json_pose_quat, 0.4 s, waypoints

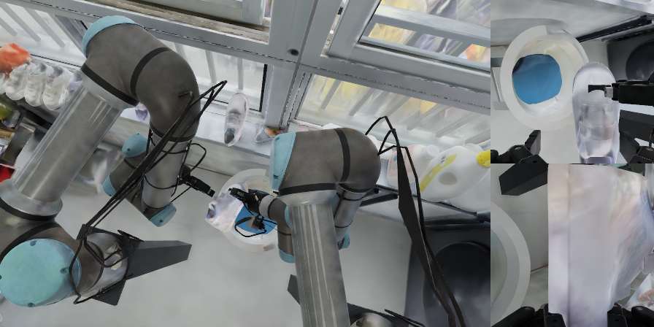R 310 89 69, 16 72 -67, 8 67 74, 42. L 282 185 129, -14 -63 -76, -18 -74 64, 87. Camera 155 3 1097, 26 7 -96, 27 -96 0
{"right": {"position": [0.310, 0.089, 0.069], "rotation": [0.057, 0.072, 0.912, 0.401], "gripper": 0.042}, "left": {"position": [0.282, 0.185, 0.129], "rotation": [0.341, 0.933, -0.108, -0.036], "gripper": 0.087}}

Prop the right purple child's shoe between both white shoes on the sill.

{"right": {"position": [0.309, 0.089, 0.069], "gripper": 0.001}, "left": {"position": [0.245, 0.166, 0.139], "rotation": [0.355, 0.924, -0.108, -0.096]}}
